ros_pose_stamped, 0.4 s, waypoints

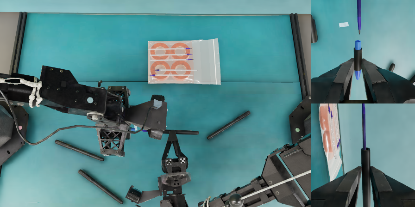R -32 -30 104, 99 10 1, -1 1 100, 9. L -15 85 112, -1 -14 -99, -100 6 0, 6. Camera -167 7 801, 30 0 -95, 1 -100 0
right_pose: {position: {x: -0.0323, y: -0.0305, z: 0.1038}, orientation: {x: 0.470, y: 0.525, z: 0.524, w: 0.478}}
right_gripper: {position: 0.0088}
left_pose: {position: {x: -0.0147, y: 0.0847, z: 0.1123}, orientation: {x: 0.685, y: -0.725, z: 0.049, w: 0.051}}
left_gripper: {position: 0.0064}

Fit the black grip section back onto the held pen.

right_pose: {position: {x: -0.0323, y: -0.0305, z: 0.1036}, orientation: {x: 0.470, y: 0.524, z: 0.524, w: 0.479}}
right_gripper: {position: 0.0000}
left_pose: {position: {x: -0.0159, y: 0.0784, z: 0.1128}, orientation: {x: 0.684, y: -0.726, z: 0.049, w: 0.051}}
left_gripper: {position: 0.0000}
